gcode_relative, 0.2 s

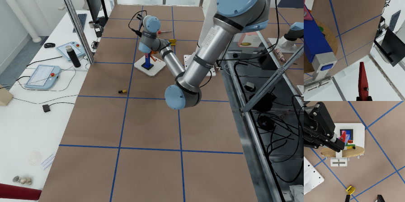R 486 -49 558, -12 -18 -98, 80 -60 1, 45. L 479 38 440, 25 -89 -39, 85 0 53, 13. Camera 383 1114 1006, 2 -57 -82, -100 -4 0

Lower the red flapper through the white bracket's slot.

T1 G91 G1 X0.0 Y0.0 Z0.0 A0.0 B0.0 C0.0 S44.3
T2 G91 G1 X-13.7 Y-20.4 Z1.9 A-6.7 B8.5 C-2.3 S0.0
